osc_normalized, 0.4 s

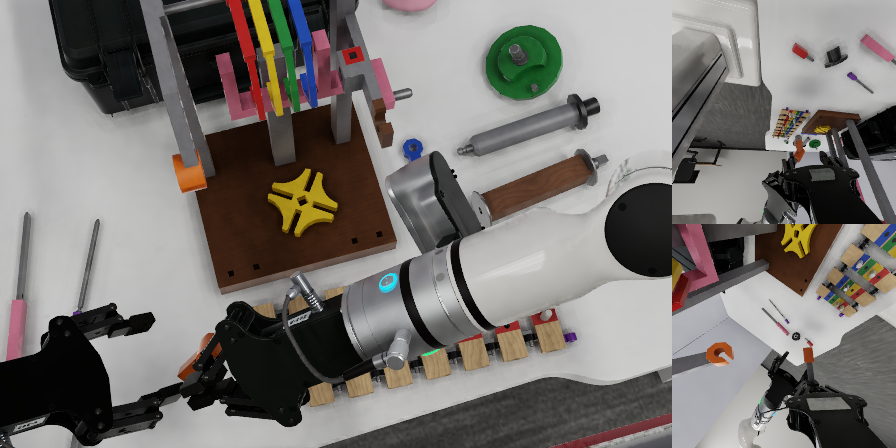R 237 130 189, 2 86 -51, -78 -31 -55, 7. L 273 168 162, 13 -83 -55, 98 19 -5, 54. Camera 110 69 822, 32 -9 -94, -27 -96 0

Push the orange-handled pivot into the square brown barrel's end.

[-0.127, -0.074, -0.001, 0.007, -0.399, 0.186, 1.00, 0.008, -0.043, 0.017, 0.006, 0.403, 0.171, -0.77]
